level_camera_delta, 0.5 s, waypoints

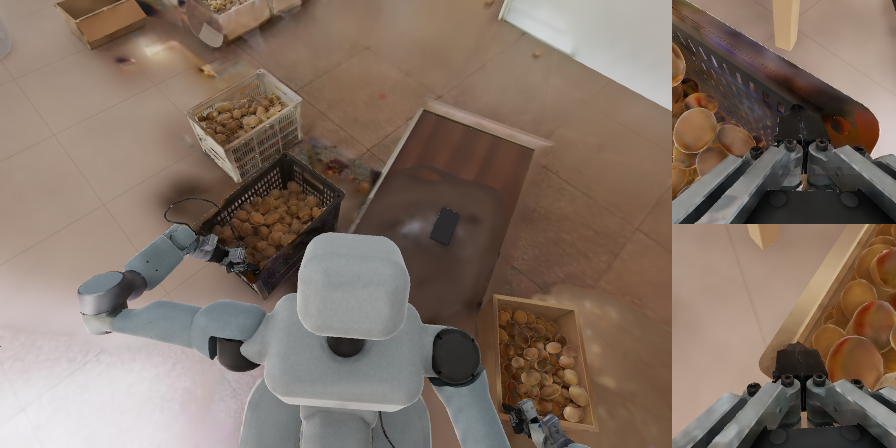R 559 1336 101, -24 81 53, 90 -1 43, 0. L -262 1250 531, 74 67 -6, -7 -1 -100, 0. Camera 1520, 1 86 50, 100 -1 0

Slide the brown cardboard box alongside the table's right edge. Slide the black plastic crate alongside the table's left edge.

R468506497499497506500 L527498475497505495500
